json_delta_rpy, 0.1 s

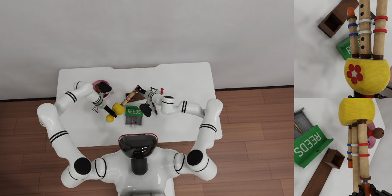R 439 4 206, 52 46 -72, 48 54 69, 16. L 299 168 169, -23 -29 -93, -64 -68 37, 30. Camera 42 -31 1300, 30 -2 -95, -6 -100 0

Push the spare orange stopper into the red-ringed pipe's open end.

{"right": {"position": {"x": -1.9, "y": 2.0, "z": -0.3}, "rotation": {"roll": 0.3, "pitch": 0.4, "yaw": 0.2}, "grip": 0.00}, "left": {"position": {"x": -0.7, "y": 0.5, "z": -0.3}, "rotation": {"roll": 0.1, "pitch": 0.1, "yaw": -0.1}, "grip": 0.00}}
